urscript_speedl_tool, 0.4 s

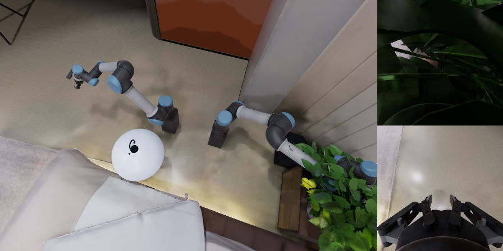R -980 1402 1041, -44 89 14, 27 -2 96, 50. L 1013 1212 62, 27 82 -51, -82 -8 -57, 11. Camera 1629, 0 91 42, 100 0 0

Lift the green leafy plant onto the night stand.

speedl(in_tool([0.010, 0.006, 0.012, 0.00, 0.00, 0.02]), a=5) # right
rq_move(105) # right
speedl(in_tool([0.001, -0.001, 0.000, -0.01, 0.01, -0.01]), a=5) # left
rq_move(255) # left
